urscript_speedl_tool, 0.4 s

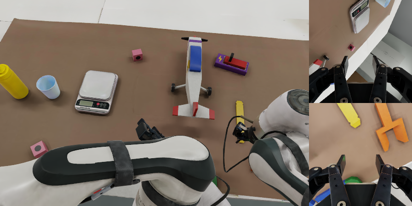R 330 747 255, 2 100 6, 76 2 -65, 60. L -9 600 261, -39 47 79, -65 -75 13, 51. Camera 856, 2 87 49, 100 -2 0

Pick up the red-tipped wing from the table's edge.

speedl(in_tool([0.002, 0.002, 0.000, 0.00, 0.01, 0.00]), a=5) # right
rq_move(81) # right
speedl(in_tool([0.231, -0.124, -0.138, -0.30, -0.60, 0.72]), a=5) # left
rq_move(109) # left
